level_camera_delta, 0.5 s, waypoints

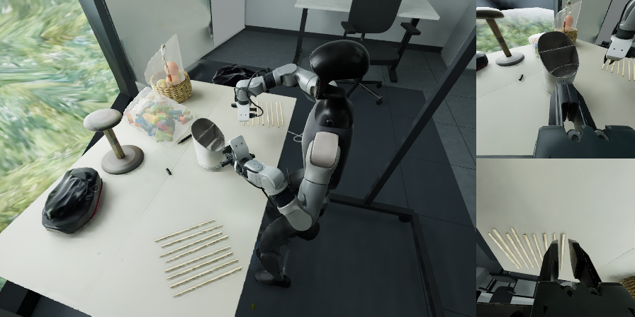R 31 698 917, 5 98 17, -100 4 4, 14. L -39 601 610, -55 25 79, 82 0 57, 0. Camera 757, 0 72 69, 100 0 0

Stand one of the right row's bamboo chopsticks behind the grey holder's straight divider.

R498539528499500498499 L500500500500500500500
